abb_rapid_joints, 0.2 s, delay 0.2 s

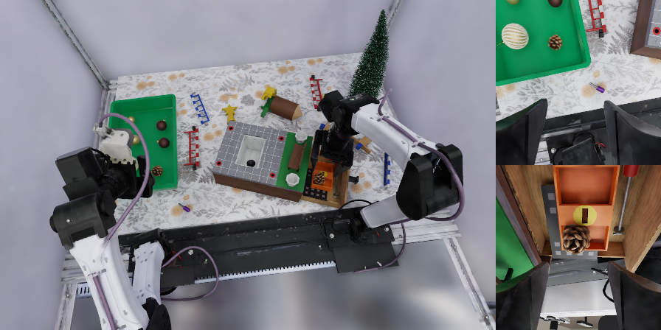R joints 15 82 62 -71 -4 36, 187 -220 112, -3 6 -100, -36 -93 -4, 66. L joints 14 37 65 -72 19 17, 153 301 251, 73 -15 -66, -19 -98 1, 63. Camera -167 44 881, 46 -3 -89, -11 -99 -2
T_ROB_R: MoveAbsJ [14.8,82.1,62.4,-71.5,-3.9,36.1], vmax, fine, tool0;
T_ROB_R: g_MoveTo 65.7;
T_ROB_L: MoveAbsJ [13.8,37.4,64.7,-72.1,19.2,16.9], vmax, fine, tool0;
T_ROB_L: g_MoveTo 63.4;

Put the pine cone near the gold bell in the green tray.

T_ROB_R: MoveAbsJ [17.2,81.5,53.7,-63.1,-1.9,38.2], vmax, fine, tool0;
T_ROB_L: g_MoveTo 64.1;
